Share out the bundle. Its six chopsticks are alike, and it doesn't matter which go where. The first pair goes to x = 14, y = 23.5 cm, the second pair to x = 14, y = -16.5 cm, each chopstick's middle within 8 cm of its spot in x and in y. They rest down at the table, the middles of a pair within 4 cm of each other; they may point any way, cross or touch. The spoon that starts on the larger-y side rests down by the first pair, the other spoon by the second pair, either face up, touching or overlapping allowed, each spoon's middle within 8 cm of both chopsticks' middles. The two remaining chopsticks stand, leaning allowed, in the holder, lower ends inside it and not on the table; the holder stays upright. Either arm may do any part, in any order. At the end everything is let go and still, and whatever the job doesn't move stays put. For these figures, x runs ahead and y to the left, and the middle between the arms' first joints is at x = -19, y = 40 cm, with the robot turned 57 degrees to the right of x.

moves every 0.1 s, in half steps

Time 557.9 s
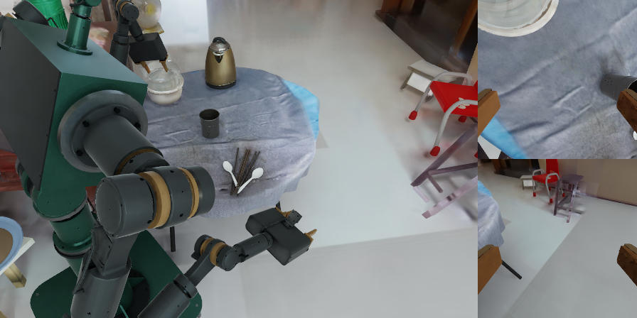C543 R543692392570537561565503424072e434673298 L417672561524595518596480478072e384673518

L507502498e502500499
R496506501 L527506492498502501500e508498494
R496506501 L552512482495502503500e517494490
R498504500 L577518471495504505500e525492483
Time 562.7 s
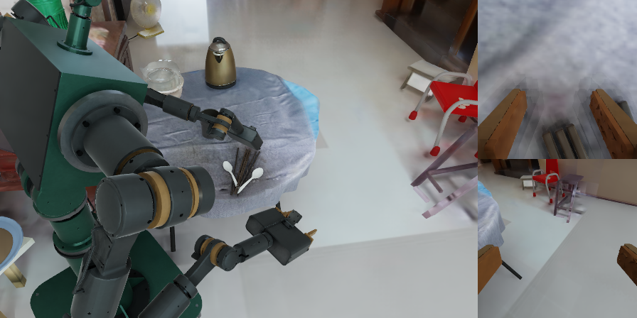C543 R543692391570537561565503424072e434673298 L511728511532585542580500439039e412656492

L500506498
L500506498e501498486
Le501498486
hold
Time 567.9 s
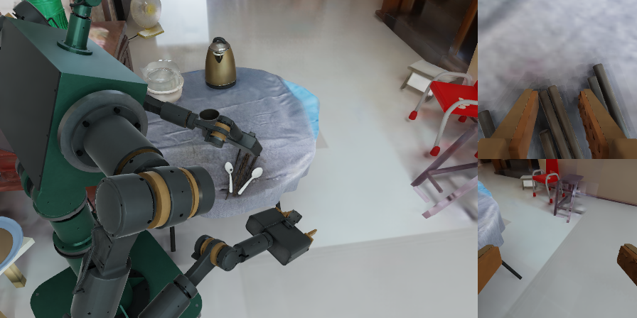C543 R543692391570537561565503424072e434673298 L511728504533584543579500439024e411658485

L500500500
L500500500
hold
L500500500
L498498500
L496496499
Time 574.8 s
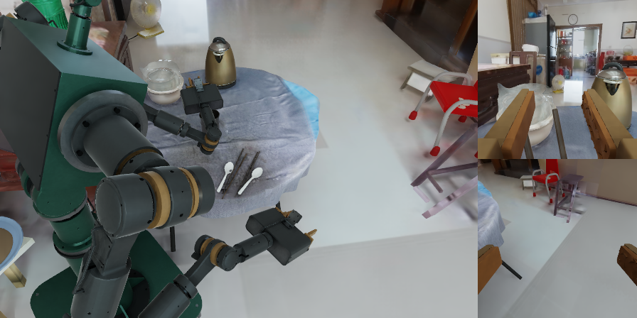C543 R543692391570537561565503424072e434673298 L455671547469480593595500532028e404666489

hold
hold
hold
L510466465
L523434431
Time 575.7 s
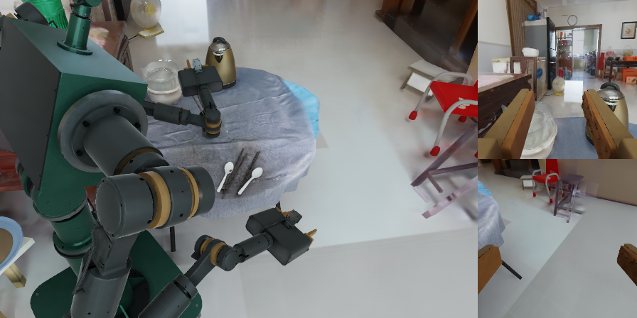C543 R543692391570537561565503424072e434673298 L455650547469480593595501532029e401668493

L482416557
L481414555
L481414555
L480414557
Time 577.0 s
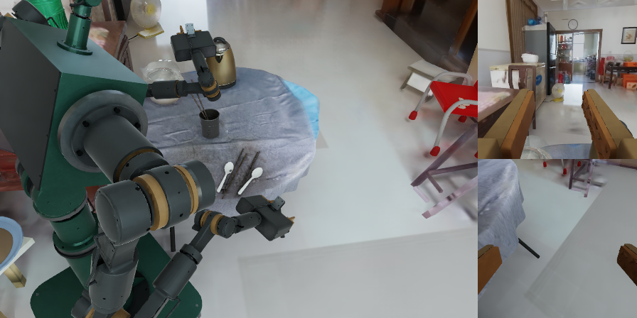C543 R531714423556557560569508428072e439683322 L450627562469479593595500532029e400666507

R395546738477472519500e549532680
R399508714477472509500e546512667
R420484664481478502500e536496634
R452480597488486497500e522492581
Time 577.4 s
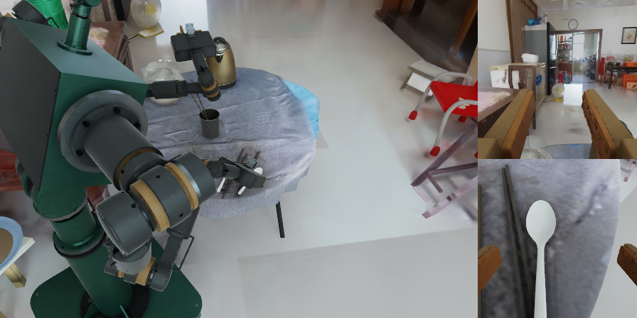C543 R512716462541569559581502441072e447686352 L450627562469479593595500532029e400666507

R483488537497494497500e509496531
R496498507
hold
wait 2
R499518498500498500500e504502493
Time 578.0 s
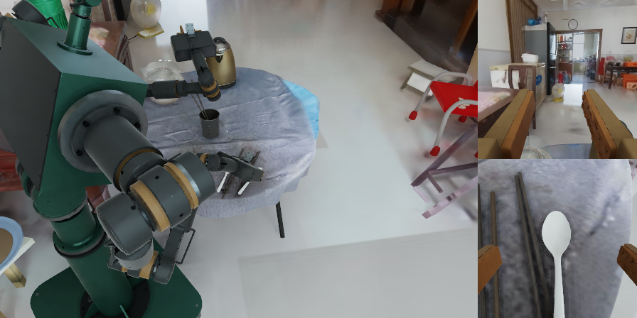C543 R511716465541569559582501442072e448686354 L450627562469479593595500532029e400666507

R492552492500492500500e507506473
R491560486498492501500e507508469
R497534489e504504484
R500506498
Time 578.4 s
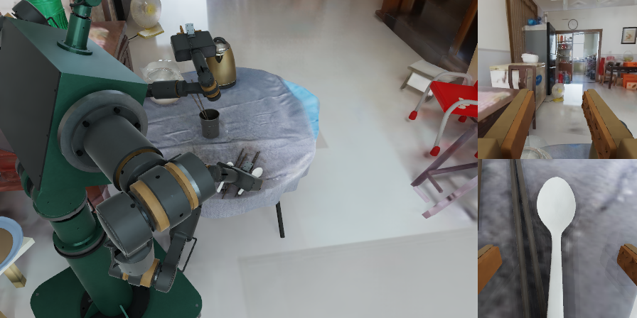C543 R510725463538571560584501445072e450687350 L450627562469479593595500532029e400666507

hold
hold
hold
R500502502500500498460
R499502504500500498460
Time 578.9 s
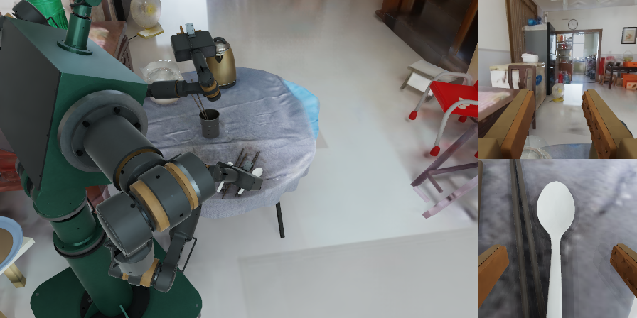C543 R510724463539570560584500445057e450687350 L450627562469479593595500532029e400666507

R501502506500500500460e540510487
R501502506502500500470e553512484
R506502501500498498481
R502504500500500498493
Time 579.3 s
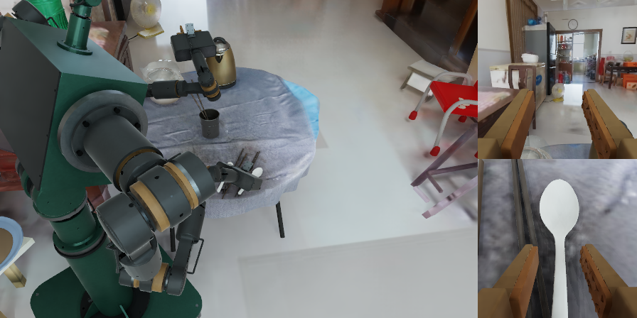C543 R510725464538570560584501445025e456688348 L450627562469479593595500532029e400666507

R500504500
R500506500e533506490
R500504500e542506489
R504504499
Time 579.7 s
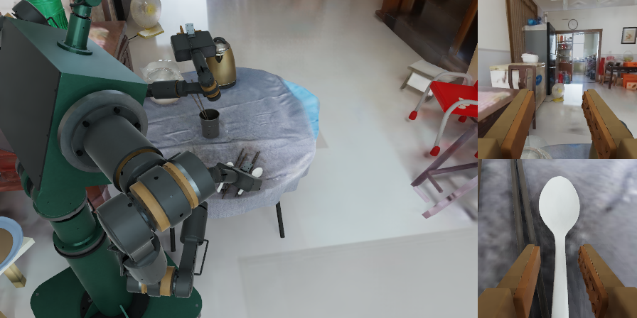C543 R510726464539570560584501445023e461689347 L450627562469479593595500532029e400666507

R502504500
hold
R500504500
R500504500e515502495
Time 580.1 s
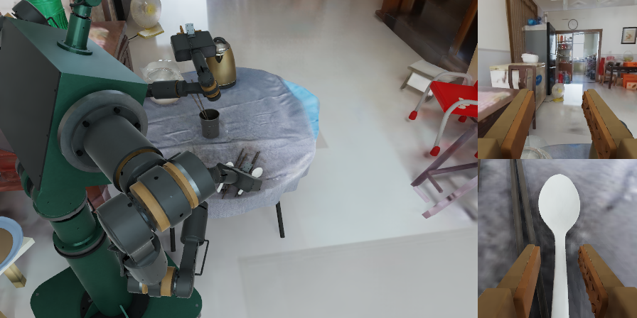C543 R509726464539570560584501445023e461689347 L450627562469479593595500532029e400666507

R500504500e517502496
R502504500
R500506500
R500504500
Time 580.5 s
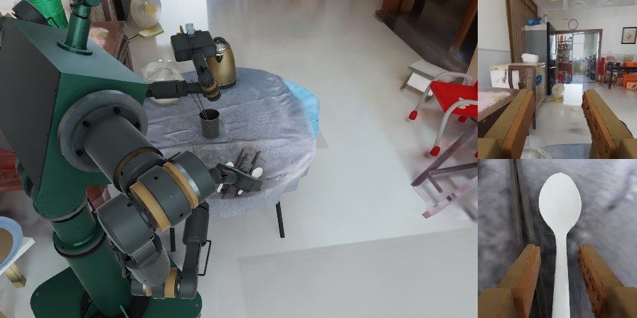C543 R510727464539569561584501445023e463689346 L450627562469479593595500532029e400666507

R500504500
R500504500
R500506500
R500500500
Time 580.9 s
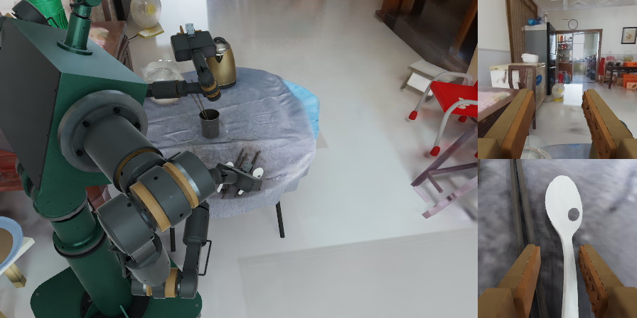C543 R510727465539569561584501445023e463689346 L450627562469479593595500532029e400666507

R500500500
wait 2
R500500500
R500498500
R500498500500500500478
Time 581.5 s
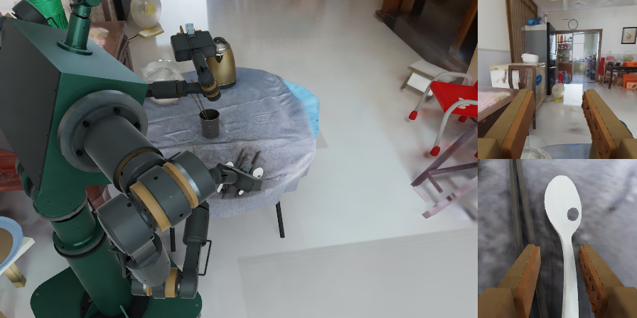C543 R510727465539569561584501445018e463689346 L450627562469479593595500532029e400666507

R500498500500500500478
R500498500500500500487
R500500500500500500493
R500500500500500500493
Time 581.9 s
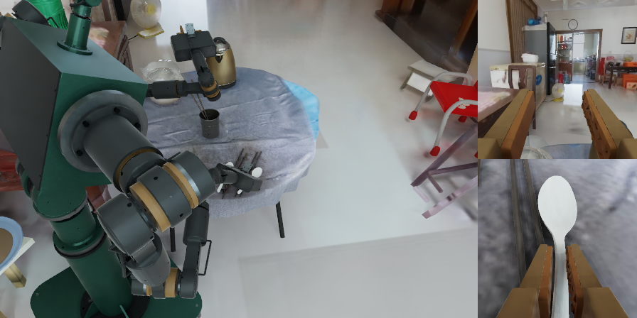C543 R510727465539569561584501445008e463689347 L450627562469479593595500532029e400666507

R500500500500500500493
R512486519
R524470537
R519446531
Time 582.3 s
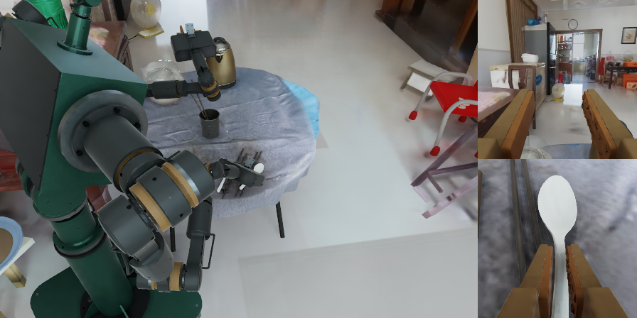C543 R512723468539570560584501445008e466688350 L450627562469479593595500532029e400666507

R510430517
R504456509
R501486504e512500503
Re511500497
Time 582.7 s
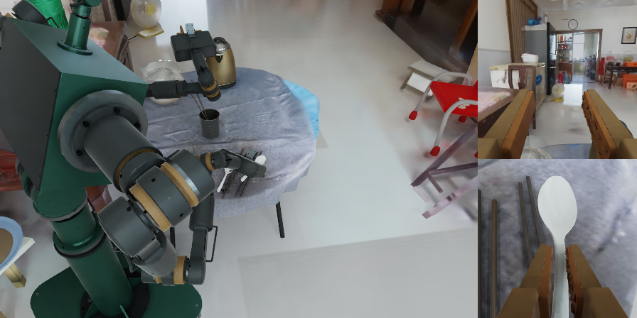C543 R513716470539570561584501445008e467688354 L450627562469479593595500532029e400666507

hold
hold
hold
R503504515500496500493e514498510
R514514553500488500493e545492534
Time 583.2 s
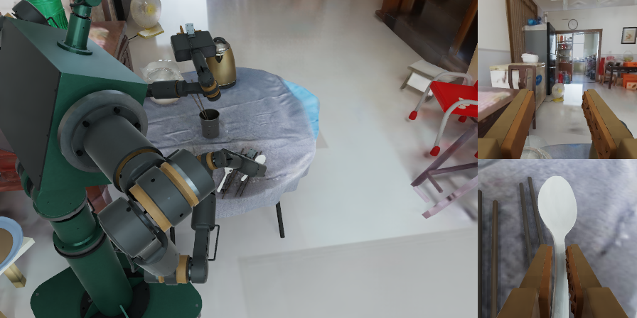C543 R513717473537570561585502447008e471687356 L450627562469479593595500532029e400666507

R536522589498480500493e578482560
R562520603498480500493e601468576
R582512596498486500494e604456574
R589500573500492498494e588456562
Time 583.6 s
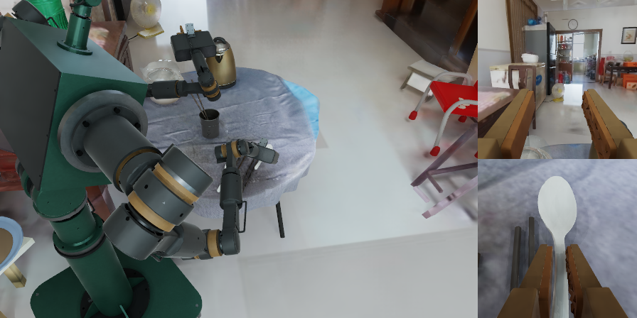C543 R525721493528570565591502459008e488681369 L450627562469479593595500532029e400666507

R565492545e555468538
R529496517e523486516
R505496503
hold
